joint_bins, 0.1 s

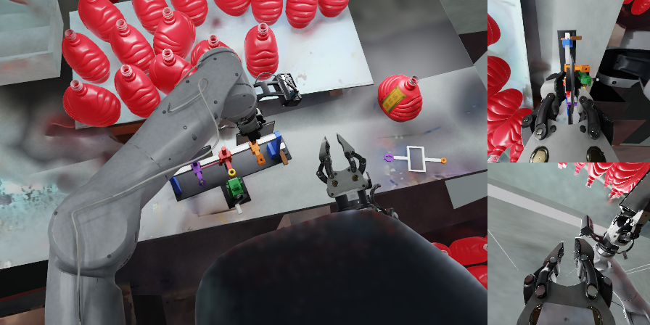R joints -107 -53 68 -133 80 -38 -12, 399 -209 322, 99 -1 13, 5 94 -35, 20. L joints -9 -94 11 -47 -3 -34 -64, 495 -79 224, 1 -24 -97, -99 -10 2, 14. Camera 163 35 1042, 31 -8 -95, -26 -97 0

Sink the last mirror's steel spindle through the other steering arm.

128 128 128 128 128 128 128 45 129 128 128 129 129 128 129 0
